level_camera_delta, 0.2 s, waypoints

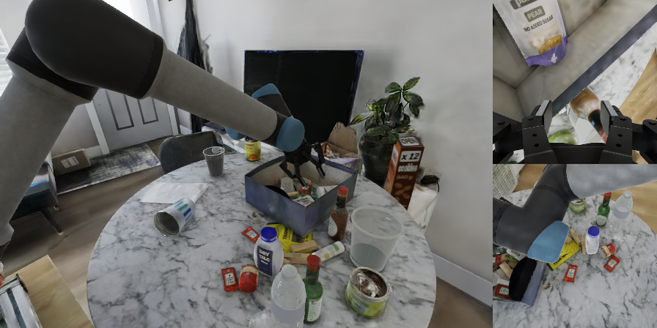R 179 379 623, 46 83 -31, 88 -46 8, 47. Camera 551, -2 46 89, 100 5 0

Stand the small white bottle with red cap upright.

R497464443491455502501
